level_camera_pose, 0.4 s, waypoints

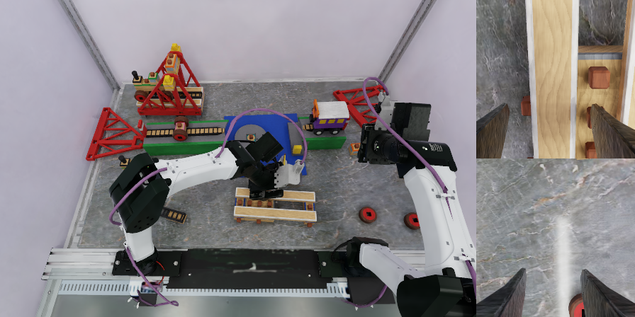R 340 648 375, 5 76 64, 100 0 -7, 37. L 63 784 322, 50 86 -4, -10 1 -100, 55. Camera 850, -3 87 49, 100 3 0
R585662344505576564600500493037 L516696330550586496490501400055

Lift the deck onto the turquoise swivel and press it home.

R585662344505576564600500493038 L516699330550587497492500400055
